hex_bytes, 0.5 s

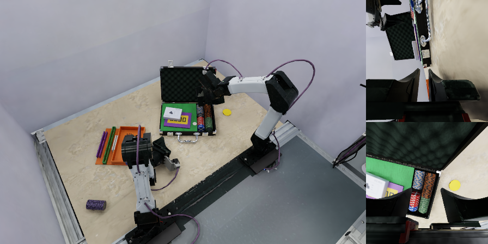R 141 882 825, -16 79 60, 97 2 22, 85. L -94 936 613, 52 24 82, -13 97 -20, 22. Camera 980, 1 78 62, 100 -1 0

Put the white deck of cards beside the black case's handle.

89D52C800A006FE3FC000800800800800800800BC8
